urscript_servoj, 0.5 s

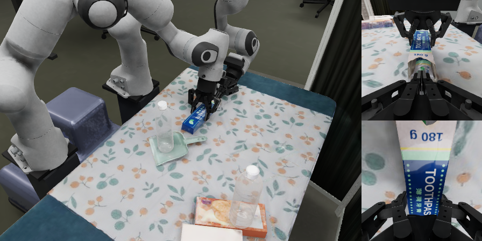R joints 50 40 9 -100 -19 121 -65, 348 222 29, 0 -34 -94, 100 -1 1, 51. L joints 19 43 25 -120 -53 87 129, 351 372 25, -2 -93 -38, -100 2 1, 1. Camera 783 -574 806, -41 62 -67, 83 55 0
servoj([0.8657, 0.6934, 0.1510, -1.7497, -0.3295, 2.1125, -1.1317]) # right
rq_move(102) # right
servoj([0.3377, 0.7495, 0.4337, -2.0981, -0.9173, 1.5211, 2.2530]) # left
rq_move(251) # left

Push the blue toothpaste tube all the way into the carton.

rq_move(103) # right
servoj([0.3149, 0.7205, 0.4101, -2.1652, -0.9534, 1.5638, 2.2707]) # left
rq_move(254) # left
